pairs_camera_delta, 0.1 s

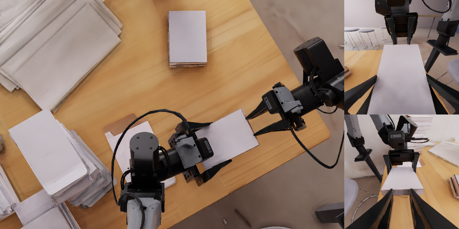R 176 21 1168, -84 47 28, -41 -88 23, 35. L 95 63 1197, 89 -34 31, 41 89 -20, 87. Camera 1264, 0 -20 -98

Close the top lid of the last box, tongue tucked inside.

R: position x=-5 y=-8 z=-19 rotation rx=+6.6 ry=+6.4 rz=-2.2 grip=-1 | L: grip=-4
